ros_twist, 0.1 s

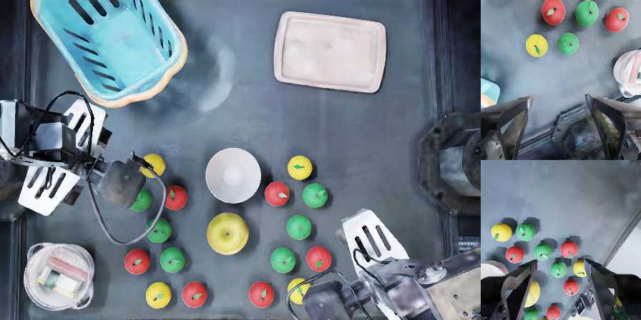R -144 -190 173, -2 3 -100, -90 -44 0, 61. L -6 224 166, -12 4 -99, -90 42 13, 62. Camera -34 -9 719, 7 0 -100, -1 -100 0

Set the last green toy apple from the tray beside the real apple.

right_twist: {linear: {x: 0.044, y: -0.118, z: -0.006}, angular: {x: -0.02, y: -0.02, z: 0.06}}
right_gripper: {position: 0.062}
left_twist: {linear: {x: -0.006, y: 0.124, z: 0.009}, angular: {x: -0.02, y: -0.28, z: 0.84}}
left_gripper: {position: 0.062}
